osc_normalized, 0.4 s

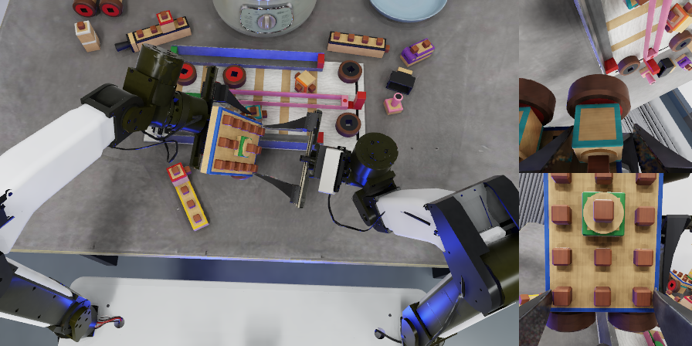R 280 -22 151, 18 98 -2, 91 -16 38, 77. L 324 18 157, 13 -77 -63, 90 -17 40, 43. Camera -2 -28 795, 35 2 -94, 3 -100 -1

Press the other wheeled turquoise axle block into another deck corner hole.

[-0.004, 0.002, -0.002, 0.001, -0.003, -0.003, 0.17, -0.003, 0.007, 0.006, 0.000, 0.000, 0.000, 0.01]
